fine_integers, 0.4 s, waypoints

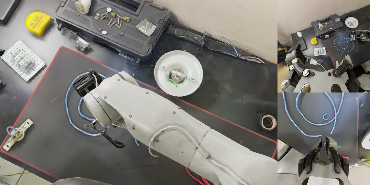R 341 136 64, 4 5 -100, 90 -44 1, 13. L 355 449 288, 76 -31 -57, -38 -92 -1, 121. Camera 197 6 955, 25 12 -96, 43 -90 0
34148,13630,6433,-26409,-16553,-924,1314,35483,44874,28810,25832,-5218,13614,12060

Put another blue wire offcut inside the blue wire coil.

31128,6767,4131,-26026,-17621,-104,1300,35483,44874,28810,25832,-5218,13614,12060
